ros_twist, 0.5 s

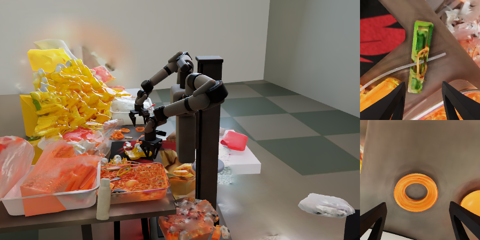R 279 -319 47, 0 0 -100, 91 42 0, 72. L 230 218 76, -1 0 -100, -77 63 1, 42. Base. Camera 280 1784 833, -12 -93 -34, -99 12 0

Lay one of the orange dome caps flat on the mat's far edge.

right_twist: {linear: {x: 0.051, y: 0.097, z: 0.017}, angular: {x: 0.00, y: 0.01, z: 0.65}}
right_gripper: {position: 0.055}
left_twist: {linear: {x: 0.045, y: 0.089, z: 0.040}, angular: {x: 0.01, y: -0.04, z: 0.70}}
left_gripper: {position: 0.051}
cmd_vel: {linear: {x: 0.000, y: 0.000}, angular: {z: 0.000}}
